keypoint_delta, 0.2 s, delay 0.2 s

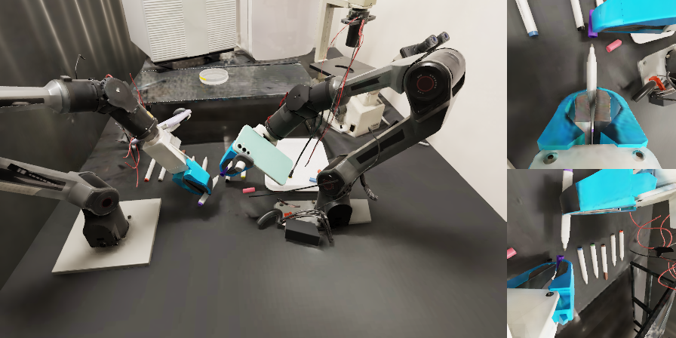R -81 519 645, -64 75 16, -72 -66 23, 9. L -123 510 554, 54 84 7, 82 -51 -25, 10. Camera 569, -1 62 78, 100 1 0

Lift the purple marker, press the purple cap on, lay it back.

R499498501490491502503503498 L500500500492505502508495498
